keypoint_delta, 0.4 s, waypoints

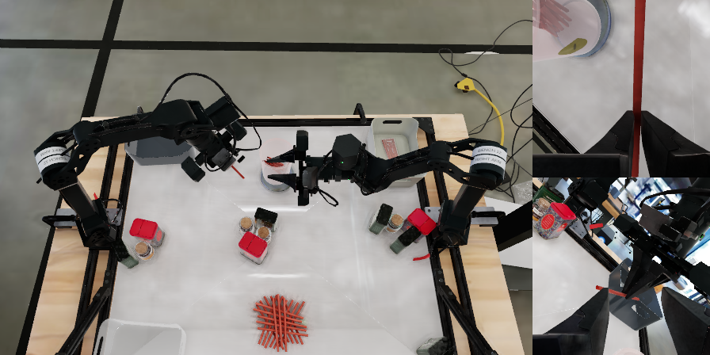R 9 863 427, -99 11 4, -5 -73 68, 33. L -116 916 483, 28 96 10, -71 28 -65, 4. Camera 1049, -1 91 42, 100 1 0

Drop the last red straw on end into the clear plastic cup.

R482498445500504515499472478 L509445444554481501552475481
